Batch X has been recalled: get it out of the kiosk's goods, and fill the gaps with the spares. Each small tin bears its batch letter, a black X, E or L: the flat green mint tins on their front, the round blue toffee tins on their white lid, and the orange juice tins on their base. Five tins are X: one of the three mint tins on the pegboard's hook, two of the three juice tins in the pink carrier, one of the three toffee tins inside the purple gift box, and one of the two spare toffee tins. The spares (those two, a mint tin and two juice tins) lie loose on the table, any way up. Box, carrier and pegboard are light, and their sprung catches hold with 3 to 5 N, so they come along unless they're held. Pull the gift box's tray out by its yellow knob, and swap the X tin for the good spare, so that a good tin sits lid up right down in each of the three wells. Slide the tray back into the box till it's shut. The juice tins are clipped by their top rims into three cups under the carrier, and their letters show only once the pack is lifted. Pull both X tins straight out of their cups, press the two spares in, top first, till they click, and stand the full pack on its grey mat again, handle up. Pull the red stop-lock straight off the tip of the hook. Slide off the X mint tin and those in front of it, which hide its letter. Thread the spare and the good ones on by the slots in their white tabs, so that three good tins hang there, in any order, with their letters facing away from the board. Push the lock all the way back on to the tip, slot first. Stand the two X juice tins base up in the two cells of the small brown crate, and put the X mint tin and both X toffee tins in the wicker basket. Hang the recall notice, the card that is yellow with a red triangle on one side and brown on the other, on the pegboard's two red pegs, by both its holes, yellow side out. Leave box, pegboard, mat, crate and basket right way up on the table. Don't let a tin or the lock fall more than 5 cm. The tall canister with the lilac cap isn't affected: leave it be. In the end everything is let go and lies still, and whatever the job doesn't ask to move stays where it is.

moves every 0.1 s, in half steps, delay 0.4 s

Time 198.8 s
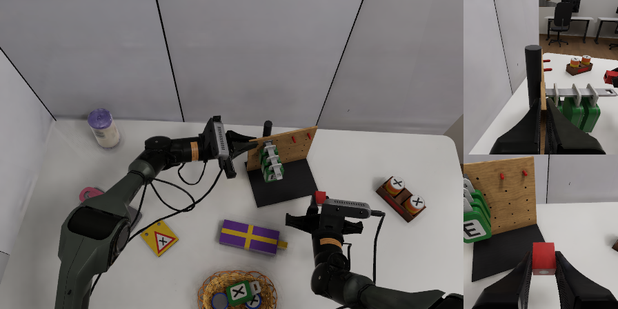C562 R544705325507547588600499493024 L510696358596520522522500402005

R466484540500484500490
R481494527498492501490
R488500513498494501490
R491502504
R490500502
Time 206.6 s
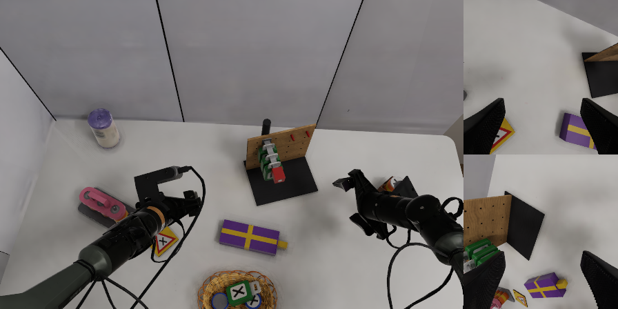C562 R561705324465582545544557430087 L462704324518580557595470512087

R500498506 L453550463459448517500
R500498506 L463548472464456517500
R500498506 L470550484477472512500
R500498504 L473552492485486510500
R499498503 L476540495490494508500
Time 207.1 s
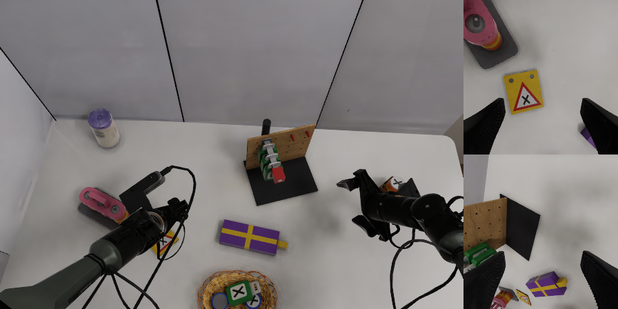C562 R563706324464583543541556428087 L452712313492594533583487555087

L479526496494498507500
L481516497496500506500
L483512496496500506500
L483512494496500506500
L483512494497500508500
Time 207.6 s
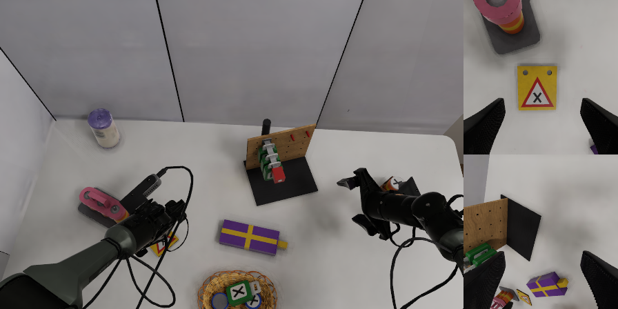C562 R563706325464582543540556428087 L450719311485597520574497568087

L483510494496500506500
L487508494496500506500
L491506495
L497502497
hold
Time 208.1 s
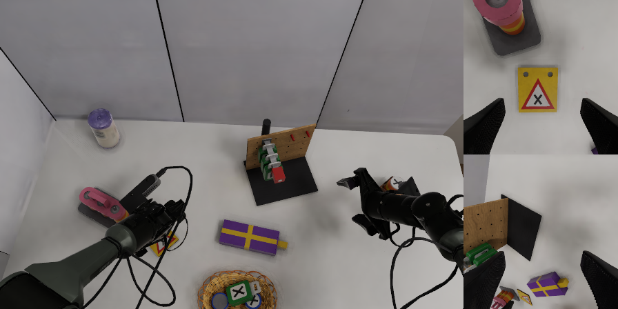C562 R563706325463582544540556428087 L449720312484597520573498568087

hold
hold
L498516501
L497532503
L496548506
L497556508
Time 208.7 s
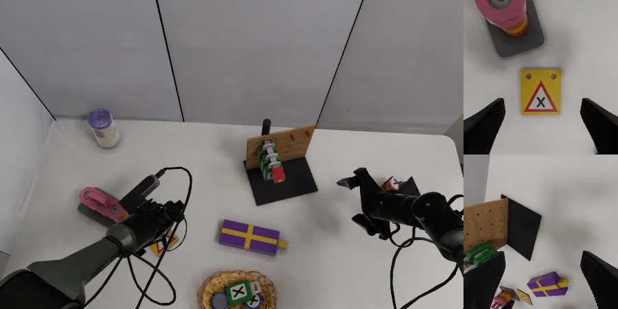C562 R563706325463582544540556428087 L448721311483597519573499568087

L500552511
L500546511
L501534508
L503528507
L505516507
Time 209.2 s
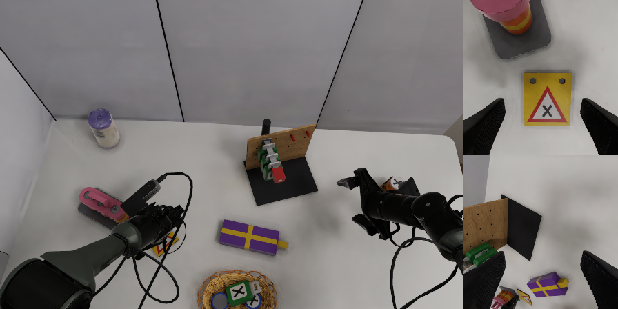C562 R563706325463582544540556428087 L446728311480597517574503567087

L506508504
L506502504503498497460
L505502502503498497460
L505502502503498497460
L505502502501500497460
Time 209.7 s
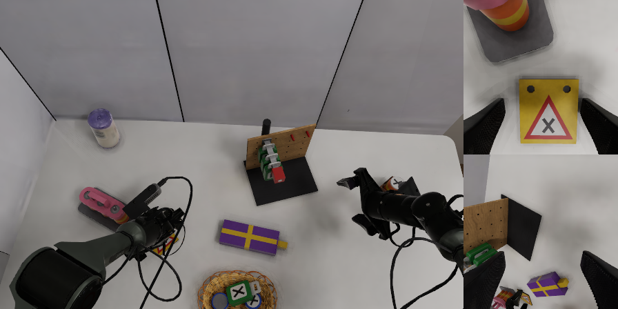C562 R563706325463582544540556428087 L446734312480596518574503567087

L505502502501500497460
L505502502501500497460
L505502502
L505502502
L505502502
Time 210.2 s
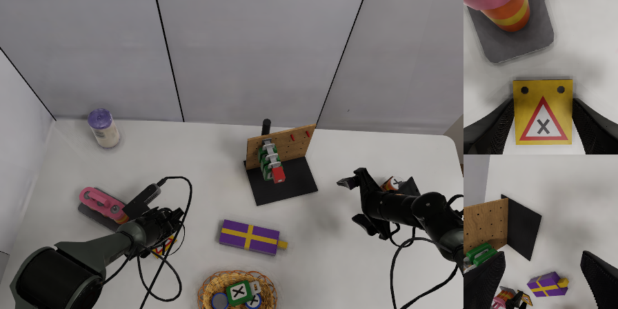C562 R563706325463582544540556428087 L445735312480596518573502568065

L505502502
L503500503
L503500503
L503502503
L505500502
L505500502
L505502502
L503500503
L503500503
L505500502
L503474503
L503446503
L509432505502504499490
L513428506501508502490
L523446508497518508490
L537464511495530509490
L567468512495546509490
L590470509497558508490
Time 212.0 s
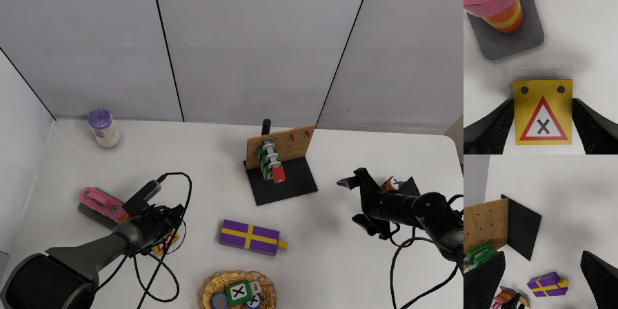C562 R563706325463582544540556428087 L448729313484597520574498567065

L609472497497566508490
L618472489497570508490
L623476478497570508490
L624478471497570508490
L623482463497570508490
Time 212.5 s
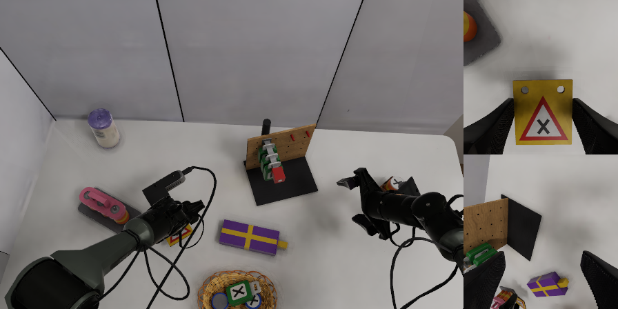C562 R563706325463582544540556428087 L461723317489596525589498546065

L623484459497572508490
L624486454499572507490
L623486452499572507490
L622488450499572507490
L622488449499572507490
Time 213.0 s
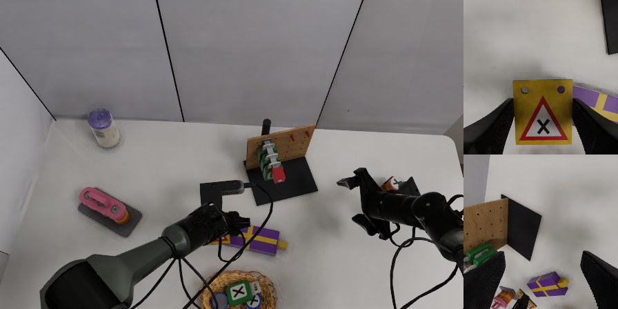C562 R563706325463582544540556428087 L487721314502596528600499498065

L619490447499572507490
L617492444499574507490
L608494441499574507490
L602496437498574505490
L588498434498574505490
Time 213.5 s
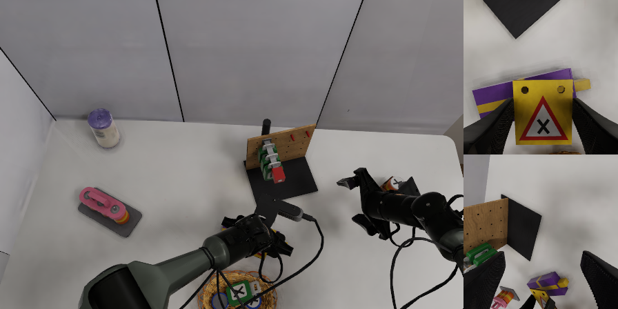C562 R563706325463582544540556428087 L514721306514596524587500451065

L578500432500574504490
L555506428500572504490
L537510427500570504490
L512502435502560504490
L496492443502552499490
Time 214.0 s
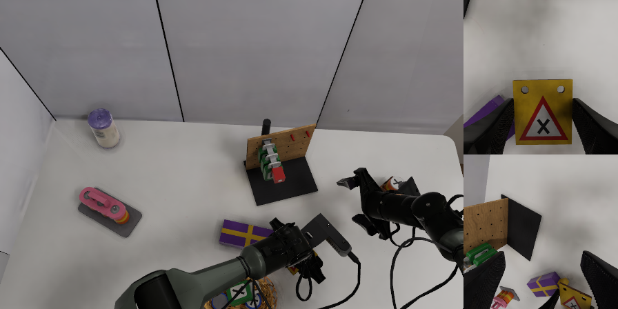C562 R563706325463582544540556428087 L536723297523596515554501416065

L488510460500534500490
L489528472498522501490
L496532484499512503490
L496534491499506503490
L495520498
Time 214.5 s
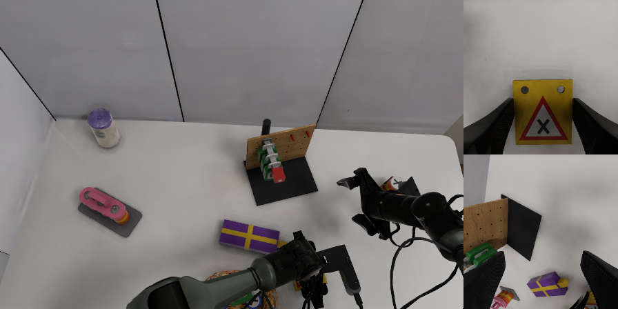C562 R563706325463582544540556428087 L541728286526596506516501401065

L492506501499500503490
L492496501499500503522
L494496500499502503522
L493496499499502503519
L492496497
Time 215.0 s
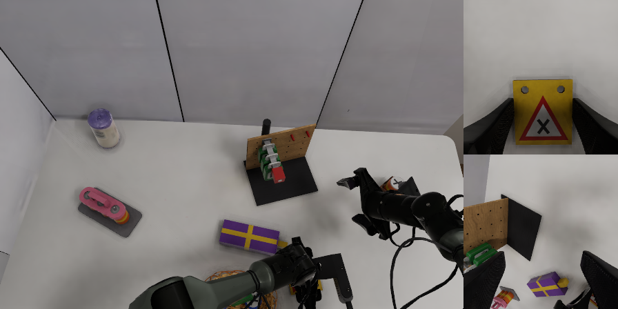C562 R563706325463582544540556428087 L540735285527596505511502401065

L491496495
L491496495
L491496495
L491496495
L492496497
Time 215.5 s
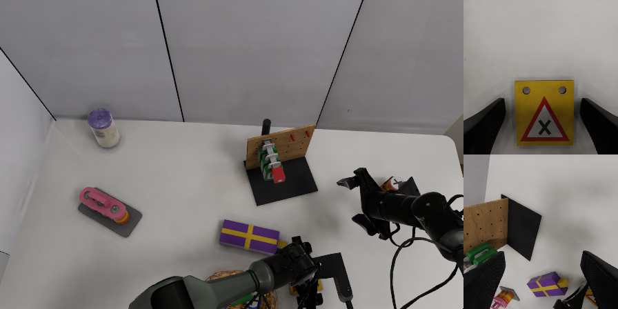C562 R563706325463582544540556428087 L541735285527596505512502401086

L495496498
L499496498
L502496499
L503496501
L503496501
L503496501
L503496501
hold
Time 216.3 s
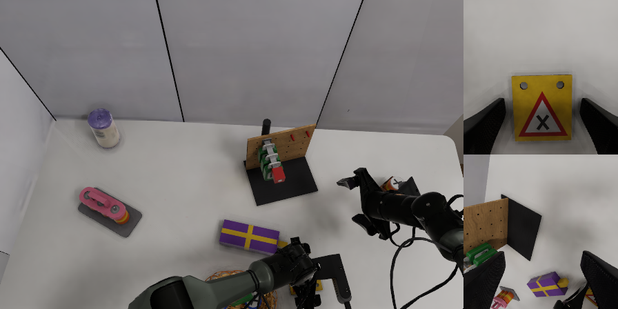C562 R563706325463582544540556428087 L539735285525597504511501401086

hold
R494504479493502505500 L496474500
R486506456485502510500 L490448497
R477518423470504521500 L486432497
R470524400457506528500 L486428497
R467530386448508532500 L478432498500496500500
R465530381443508536500 L471434499500492500500
R466528384441508537500 L446434505503484497500
R467526386440508537500 L423434512504478494500
R465532398440508537500 L397438518506474493500
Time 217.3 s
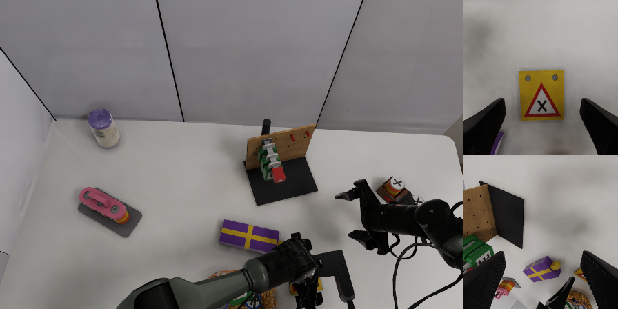C562 R560708314455584531532548418087 L538723284527596504510501401086

R462534405440508537500 L386442522508472493500
R461538430448506532500 L379442525507472491500
R459540447457506528500 L376440524507474491500
R466540469473504518500 L378438524507476491500
R468538479485502510500 L383438521507478491500
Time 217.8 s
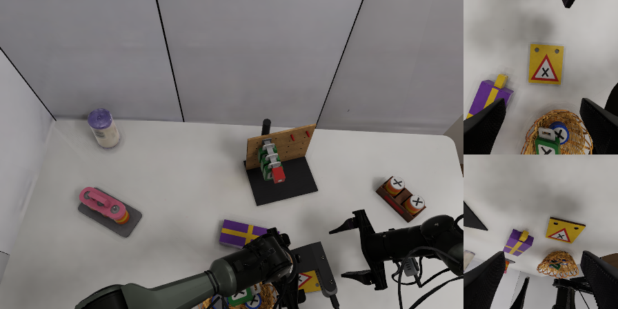C562 R554713293437577503519520404087 L523709284528596508522502402086

R477524486493500505500 L400446519506482493500
R487514488 L412454516504484494500
R492506490 L435466509501490497500
R494506490 L451478502500494500500
R494506490 L474490500
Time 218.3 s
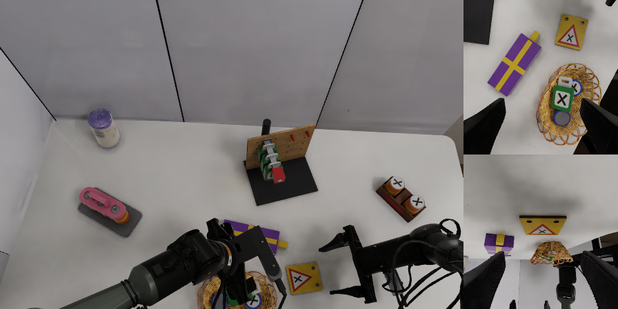C562 R548721286426567490514501401087 L497695289531594517539504408086

R494506490 L487498499
R496504491 L495502498
R498502494 L499504498
L499504498
L499504498
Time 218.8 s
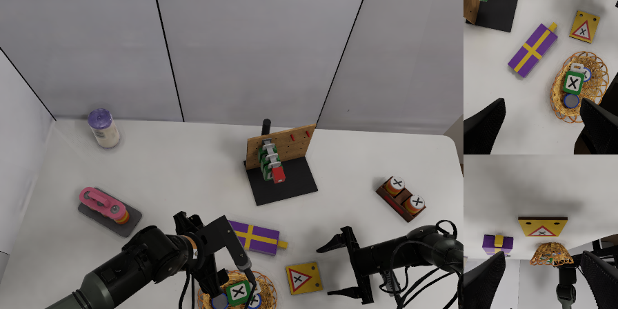C562 R548722286426567490514501401087 L486689291532592521545505411086

L499504498
L499504498
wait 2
R489518500
R479538502
R474552504
R470556506504502498500
R478546505
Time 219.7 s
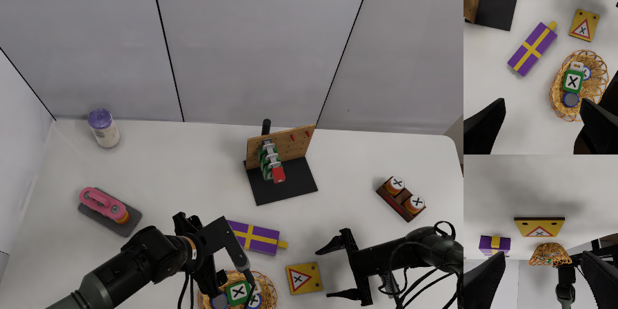C562 R547722285426566489514500401087 L486689290532593521545505411086

R485536506
R494520502
R499510503
R501506502501498497460
R502506499501498497460
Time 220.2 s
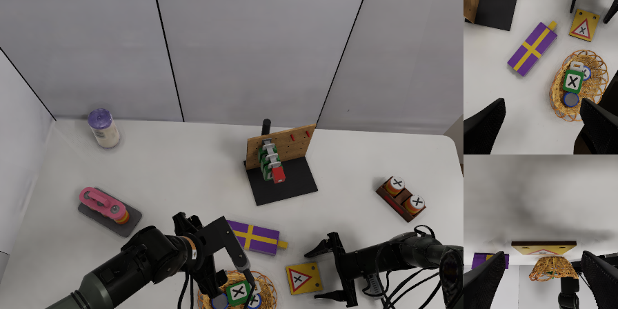C562 R542732286426567490514500401087 L486689290532593521545505411086

R503506501501498497460
R504506500501500497460
R504506500501500497460
R504506498499500498460
R503506501
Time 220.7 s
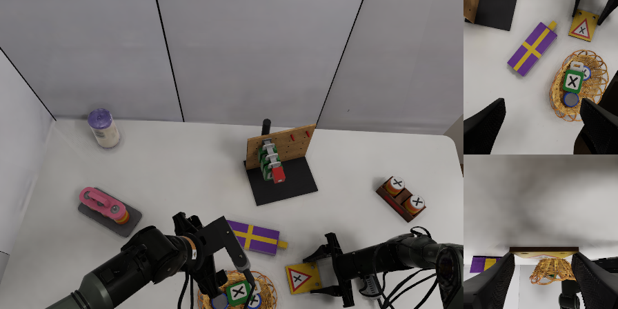C562 R541733286426566490513501401065 L486689290532593521545505411086

R503504501
R503504501
R502504499
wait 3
R499476498
R498450496500498500490
R499436503506494498490
R498426505510490498490
R496432512521480489490
R496436523532470483490
R496440543541462475490
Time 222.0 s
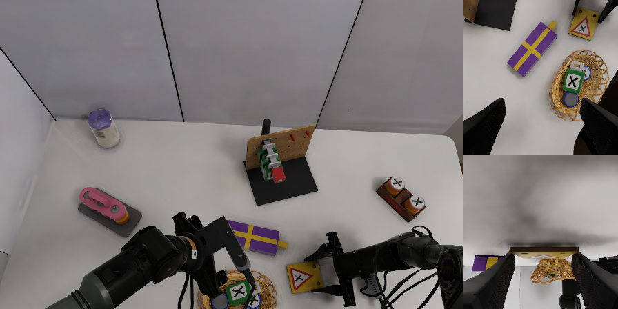C562 R542731286427568491513501401065 L486689290532593521545505411086

R500442558547460472490
R499446567546458470490
R499446572546458470490
R498448574546458470490
R497450577546458470490
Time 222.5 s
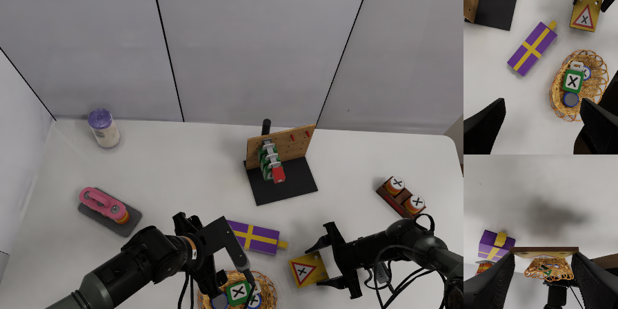C562 R542722290438578493531516406065 L486689290532593521545505411086

R499450582548458470490
R499448587550458469490
R500446591550458469490
R502446594549456467490
R502448594549456467490
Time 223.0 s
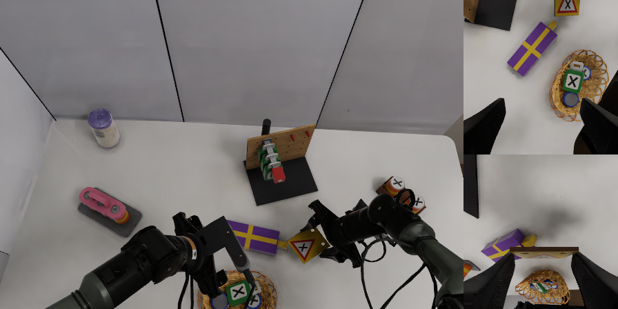C562 R542716304457590503561532428065 L486689290532593521545505411086

R501452592549456467490
R499452593549456467490
R497452594551456466490
R497452594551456466490
R496452592551456466490
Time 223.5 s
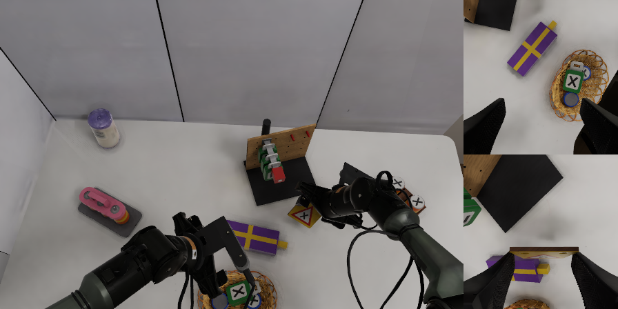C562 R542710322473594523585534461065 L486689290532593521545505411086

R496452586551458466490
R494454582551458466490
R493458572544464471490
R491460562540468475490
R492464555526480485490
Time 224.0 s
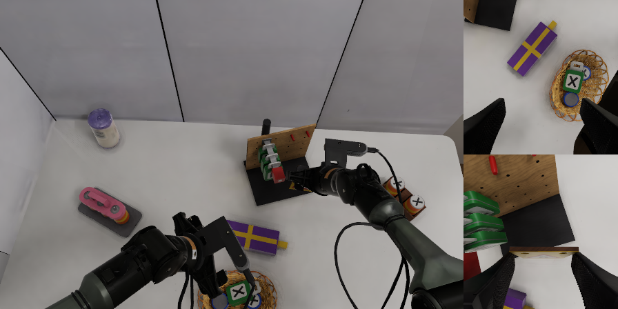C562 R542706340483587546598520498065 L486689290532593521545505411086

R493466552515490494490
R495468536508498499490
R499472520
R502476506
R503476503
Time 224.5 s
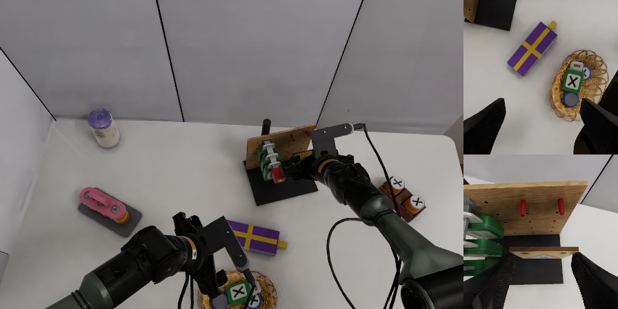C562 R540704352485577561597501523065 L486689290532593521545505411086

R503476503
R503476503
R503478503
R502480504
R501484502
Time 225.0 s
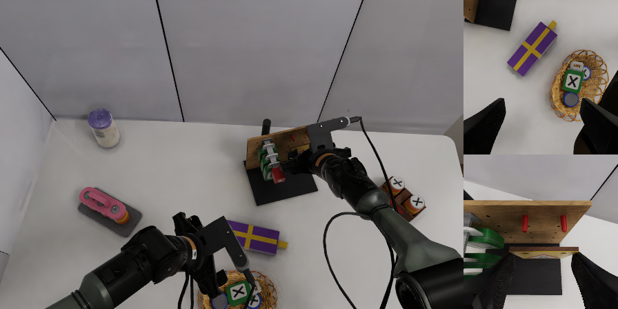C562 R540704356484576563597500525065 L486689290532593521545505411086

R500488500
R500494500
hold
hold
hold
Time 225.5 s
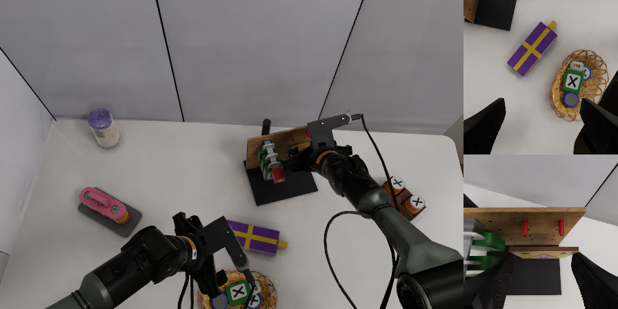C562 R540701356484576563597500524065 L486689290532593521545505411086

R497500510501500502490
R495500519502498504490
R493502526
R493510526
R500516517
R504516509
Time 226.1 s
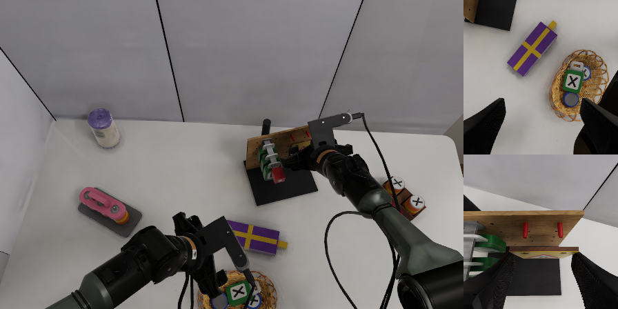C562 R539700357484575564597501524065 L486689290532593521545505411086

R504512505
R503512503
R503512503
R503512503
R503508503
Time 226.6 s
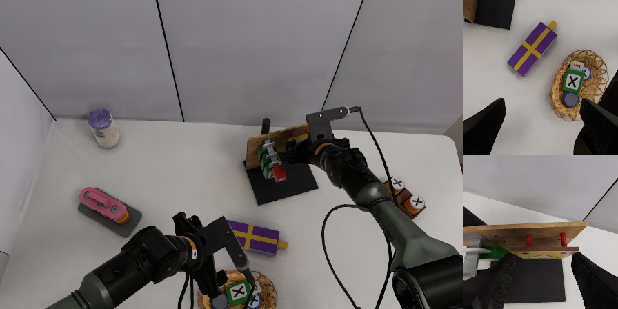C562 R538699360482575564597502525065 L486689290532593521545505411086

R502504504
hold
hold
hold
hold
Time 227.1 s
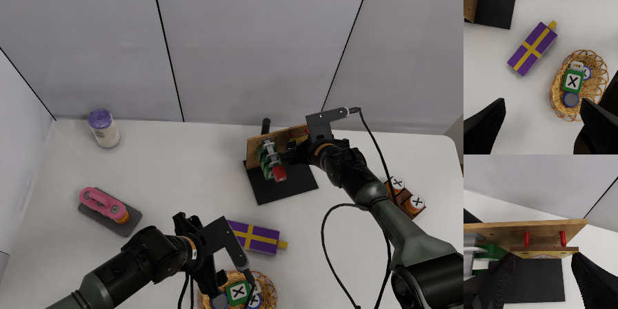C562 R538701360482575564597502524065 L486689290532593521545505411086

R501502502501498502490
R503504503501496502490
R503504503501494502490
R503504501499494503490
hold
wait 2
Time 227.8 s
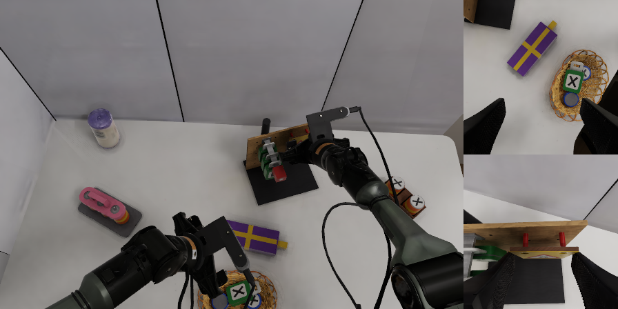C562 R539701361481575563597503526065 L486689290532593521545505411086

hold
hold
R496500506501500497490
R491500510
R492500507
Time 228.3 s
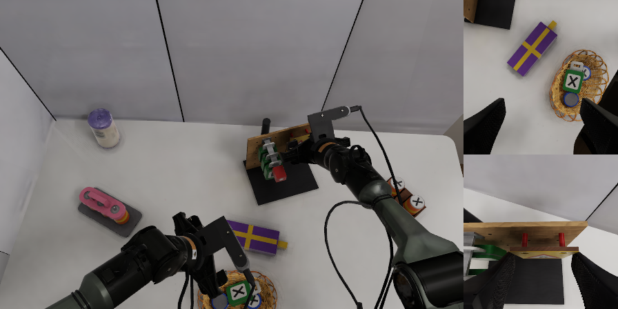C562 R539701361479575563596504528065 L486689290532593521545505411086

R495500504
hold
hold
hold
hold
hold
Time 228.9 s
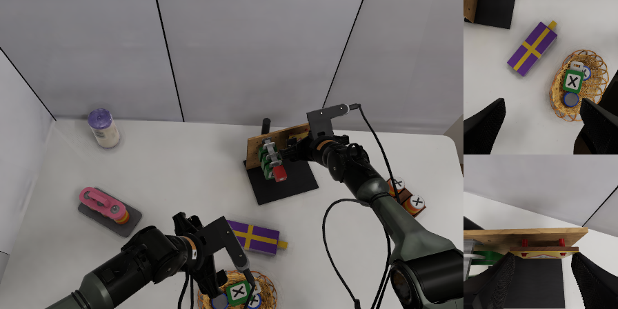C562 R538701363479574564596504527065 L486689290532593521545505411086

R498502505
R495500515
R495500515
R497500508
hold
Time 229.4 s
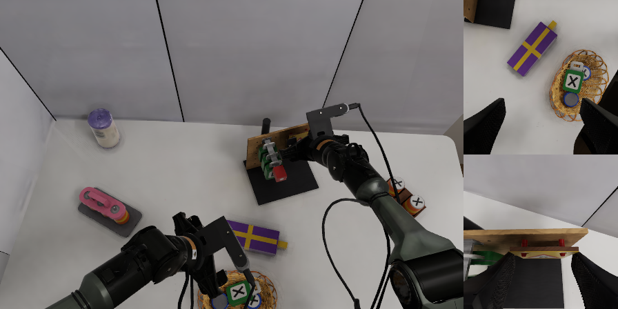C562 R538701363480575563596503527065 L486689290532593521545505411086

hold
hold
R498500501501500502514
R498500501501500502514
R498500501501500502512
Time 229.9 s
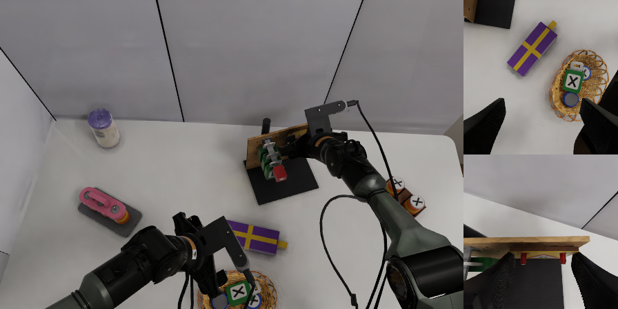C562 R538701365480575563596503528065 L486689290532593521545505411086

hold
hold
hold
hold
R510480487
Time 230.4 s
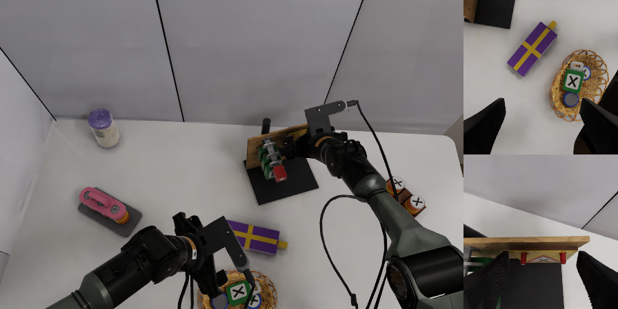C562 R538701365480575563596503527078 L486689290532593521545505411086

R519462473
R523448456502502499500
R524440447
R529442423
R532446403
R532456381496500495500
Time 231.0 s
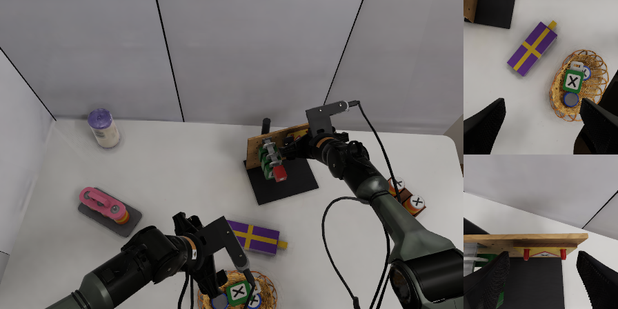C562 R538698363479574564596503528078 L486689290532593521545505411086

R531466369494500496500
R528472377494500496500
R525476391
R520482416
R515486436
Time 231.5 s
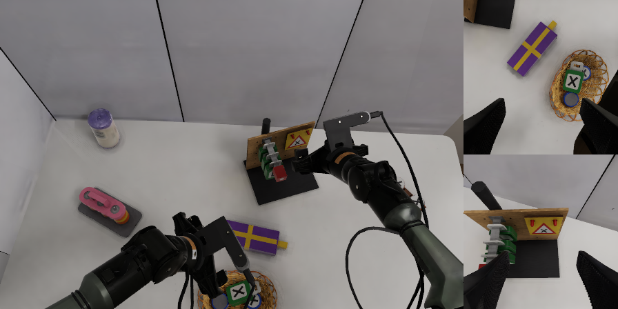C562 R543686346479573565596503527078 L486689290532593521545505411086

R509494459
R505502476
R503506486
R502506488
R502506488
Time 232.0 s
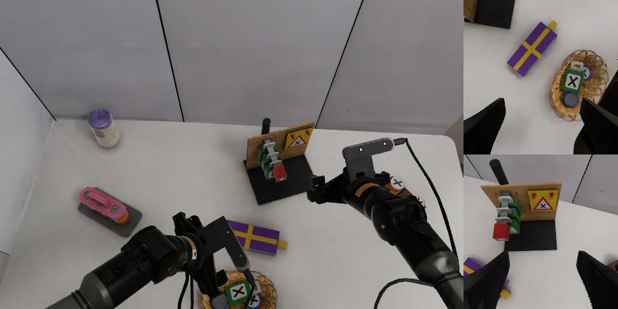C562 R547680330480573565596503526078 L486689290531593521545505411086

R502506488
R503504490
R502502495
hold
hold
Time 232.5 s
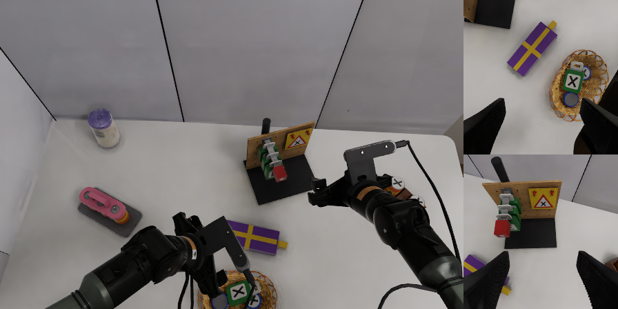C562 R548680328480574564596503527078 L486689290532593521545505411086

hold
hold
hold
hold
hold
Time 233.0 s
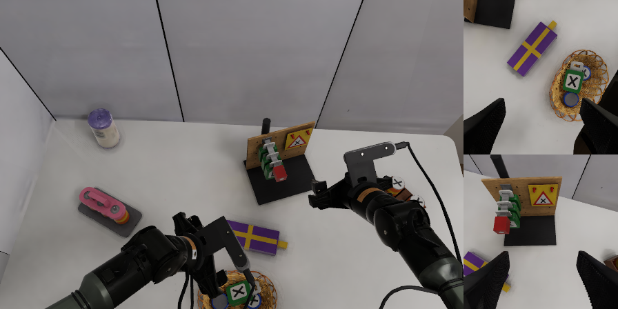C562 R548680327481575564596502527078 L486689290532593521545505411086

hold
hold
hold
hold
hold
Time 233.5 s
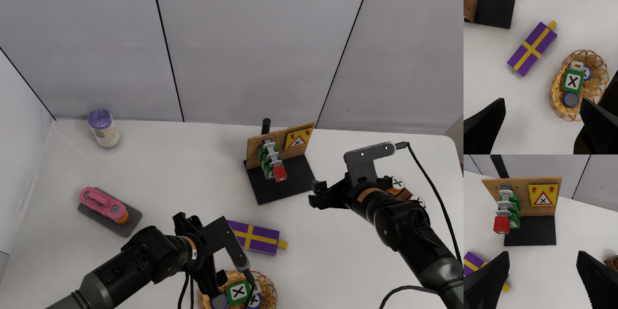C562 R548680327481575564596502527078 L486689290531593521545505411086

hold
hold
hold
hold
hold
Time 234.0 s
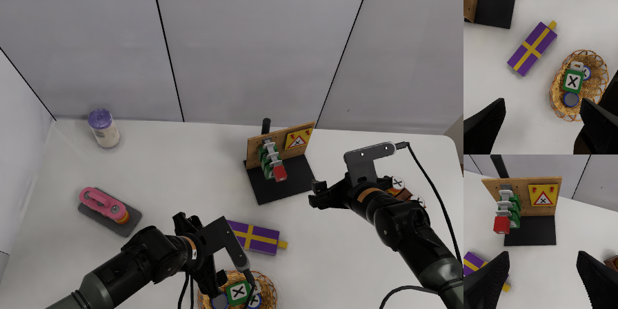C562 R548680327481575564596502527078 L486689290531593521545505411086

done
